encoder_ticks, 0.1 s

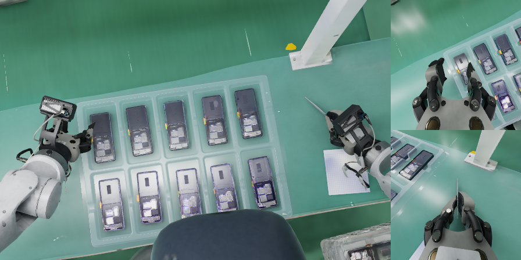R joints -13 -7 -31 -99 -24 -6 -21, 399 -332 32, 72 50 -49, 57 -82 0, 2. L joints 2 -10 24 -123 7 24 -13, 417 269 111, 67 -24 -71, -34 -94 0, 50. Camera 196 19 1205, 17 -1 -99, -8 -100 0
1903,1972,1697,920,1775,1980,1807,2,2066,1937,2323,646,2129,2323,1899,50

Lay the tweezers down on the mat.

1902,1972,1696,920,1776,1979,1805,1,2066,1937,2323,646,2129,2323,1899,50
